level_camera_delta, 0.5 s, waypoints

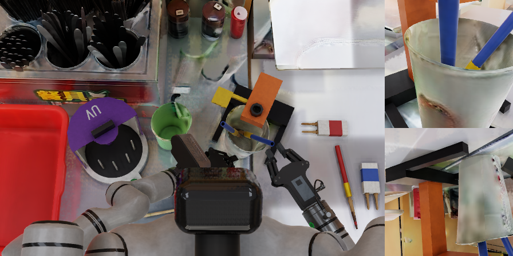R 180 1057 311, -50 4 86, -86 -7 -50, 21. L 99 1197 333, 71 58 41, 50 0 -86, 0. Camera 1220, 0 95 33, 100 0 0

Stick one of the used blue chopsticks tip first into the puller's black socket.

R485502523500500500501 L500500500
